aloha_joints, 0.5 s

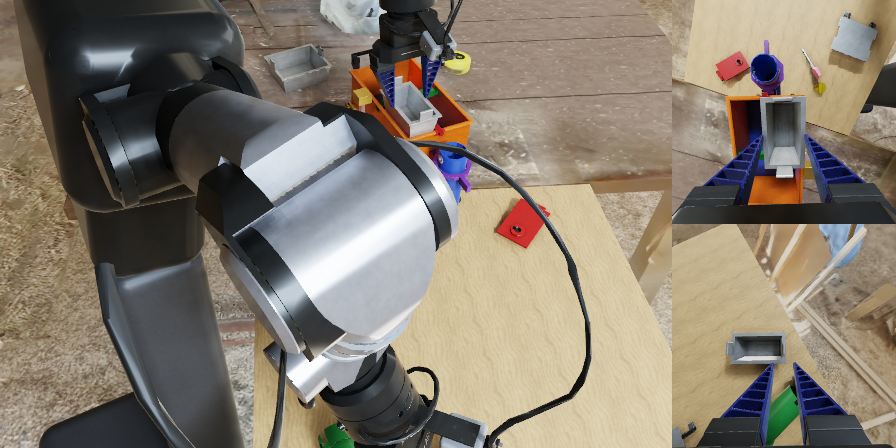R joints -11 -116 77 -141 4 47 59, 133 -492 103, 32 -38 -87, -76 -65 0, 30. L joints -87 44 -60 -81 92 85 126, 428 42 236, -1 -25 -97, -100 6 0, 62. Camera -108 -718 895, 32 61 -73, 89 -46 0
[-1.518, 0.764, -1.053, -1.408, 1.599, 1.482, 2.197, 0.60, -0.194, -2.020, 1.341, -2.459, 0.066, 0.826, 1.036, 0.29]

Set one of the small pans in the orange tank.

[-1.505, 0.752, -1.067, -1.402, 1.583, 1.470, 2.202, 0.20, -0.194, -2.020, 1.341, -2.459, 0.066, 0.826, 1.036, 0.29]
